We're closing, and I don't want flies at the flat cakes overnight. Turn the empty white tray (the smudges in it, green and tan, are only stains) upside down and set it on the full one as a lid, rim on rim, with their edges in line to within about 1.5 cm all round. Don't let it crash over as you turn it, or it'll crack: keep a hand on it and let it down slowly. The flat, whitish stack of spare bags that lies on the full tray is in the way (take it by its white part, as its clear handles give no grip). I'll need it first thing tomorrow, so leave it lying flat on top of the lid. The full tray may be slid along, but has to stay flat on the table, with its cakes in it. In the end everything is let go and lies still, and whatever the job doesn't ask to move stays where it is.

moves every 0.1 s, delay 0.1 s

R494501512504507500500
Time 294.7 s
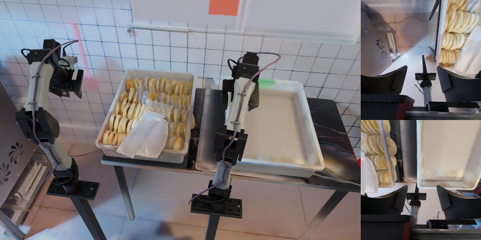C546 R562695458506588548599499490087 L387697480508589545599499486087

R489502523507515500500
R478503531510518501500
R474500533514521501500
R475498531515521501500
R474494528516520503500
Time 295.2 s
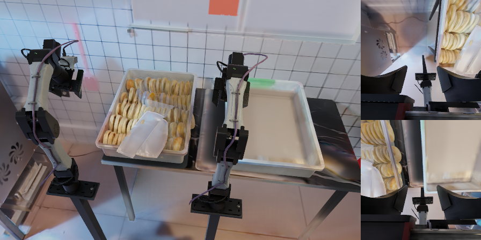C546 R555699465509586550598501481087 L387697480508589545599499486087

R472490526519520504500
R469489524519519504500
R479488517516516503500
R479487515516514504495
R476489513516513505495
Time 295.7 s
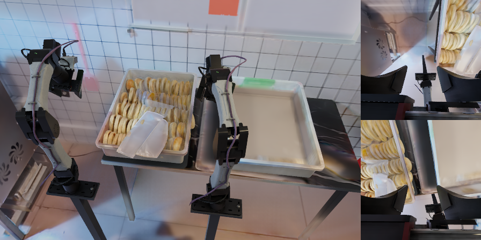C546 R539703475514580558593508465086 L387697480508589545599499486087

R465491512517511506500
R474488510515509505500
R475487509516510507500
R473486509517510508500
R463488507517509509500
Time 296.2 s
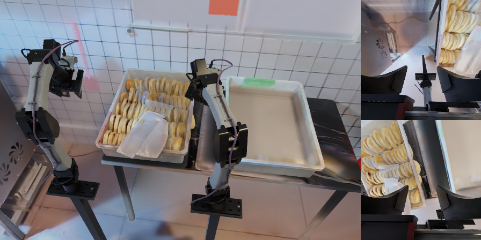C546 R527706478514575565590517460083 L387697480508589545599499486087

R473486507515508507500
R475485507516509509495
R473485506517510510495
R463487504517509511500
R473484504515508510500
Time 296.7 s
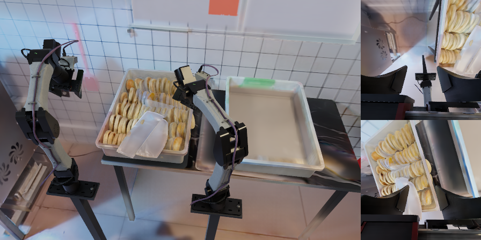C546 R511708478511569572587529459078 L387697480508589545599499486087

R475483504516508511500
R473484502516509513500
R463486498517507514500
R473482500515507512500
R475480500515508514495
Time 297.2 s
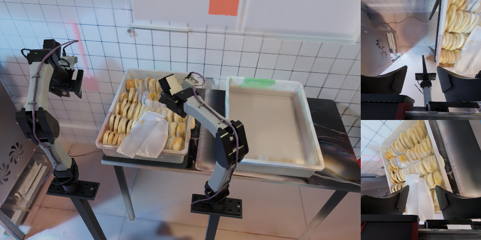C546 R496710477506562579582542461078 L387697480508589545599499486087

R474479498516508516495
R465484493516506517500
R475483495513506514500
R476479495514507516500
R474479494515507518500
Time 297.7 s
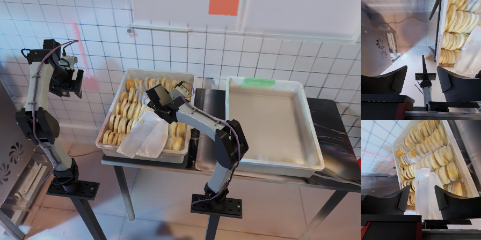C546 R483711473500554584575556465074 L387697480508589545599499486087

R468484488514506518500
R466484485514505520495
R467481485514506522495
R471483486513506522500
R471483484513506523500
